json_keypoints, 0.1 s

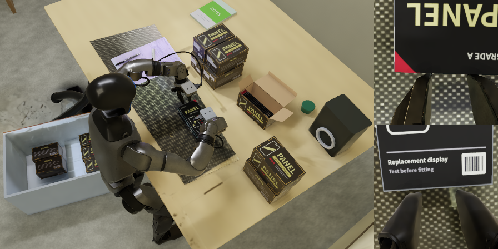R 323 -104 51, 4 40 -92, 99 -15 -2, 27. L 341 81 50, -5 -43 -90, -100 7 2, 27. Camera -143 -597 1239, 30 42 -86, 82 -58 1
{"right": {"points": [318.9, -152.1, 160.5, 300.2, -100.9, 51.1, 346.8, -107.9, 50.0]}, "left": {"points": [346.8, 131.9, 158.3, 318.0, 82.2, 50.3, 364.6, 79.2, 49.4]}}

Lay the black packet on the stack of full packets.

{"right": {"points": [318.8, -145.2, 158.5, 300.5, -92.7, 49.6, 346.7, -98.0, 49.2]}, "left": {"points": [346.6, 129.6, 156.1, 317.9, 78.6, 48.8, 364.1, 74.8, 48.2]}}
